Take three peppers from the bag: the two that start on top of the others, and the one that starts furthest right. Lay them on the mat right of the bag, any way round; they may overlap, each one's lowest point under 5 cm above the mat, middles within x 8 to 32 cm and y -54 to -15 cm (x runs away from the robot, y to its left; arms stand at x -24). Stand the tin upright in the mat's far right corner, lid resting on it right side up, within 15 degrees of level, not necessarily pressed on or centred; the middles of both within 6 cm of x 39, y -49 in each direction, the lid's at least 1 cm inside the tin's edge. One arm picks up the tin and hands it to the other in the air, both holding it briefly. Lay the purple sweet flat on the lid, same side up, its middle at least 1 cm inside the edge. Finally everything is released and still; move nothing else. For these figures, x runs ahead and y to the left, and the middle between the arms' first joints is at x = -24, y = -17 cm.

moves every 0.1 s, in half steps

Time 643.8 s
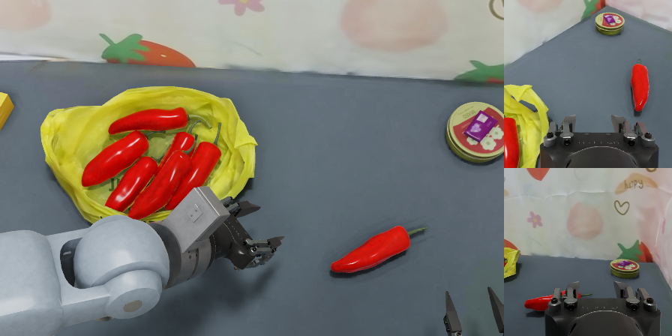C566 R569700301489524596599501511053e577648144 L502710328553575541561501421055e383625267

L373492529499480498500
L371490533500480497500
L372492535500478497500
L372492537502478499500
L393500536503480498505
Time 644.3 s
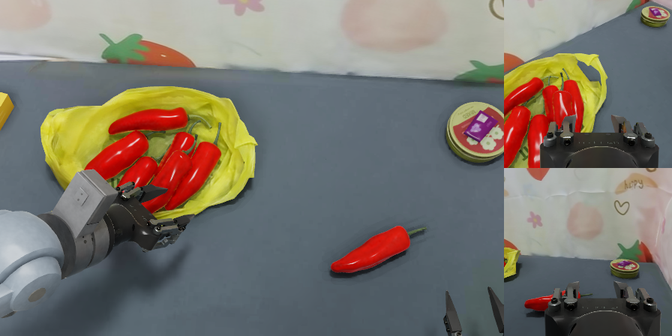C566 R569700301489524596599501511053e577648144 L472709334546575548572501430055e374617245

L410506538502480496505
L455518527499484496500
L487526526500488497500
L509518511
L504506505
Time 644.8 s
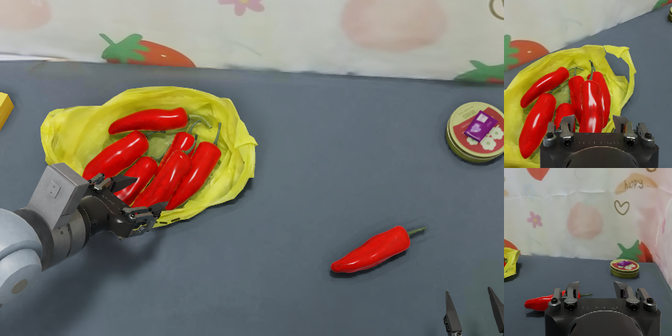C566 R569700301489524596599501511053e577648144 L461713340541574553578502438059e374617243

L502498503
L502498503
L502498503
hold
hold
